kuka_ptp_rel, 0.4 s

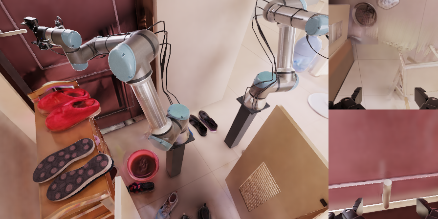R joints -58 -70 90 -194 -81 -85, -579 -868 1069, -75 -65 -11, 15 0 -99, 87. L joints 72 -126 112 -104 -82 -16, 381 358 989, 48 -1 -88, -1 100 -1, 88. Camera 516 -635 1522, -58 28 -76, 43 90 0

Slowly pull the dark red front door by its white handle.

END
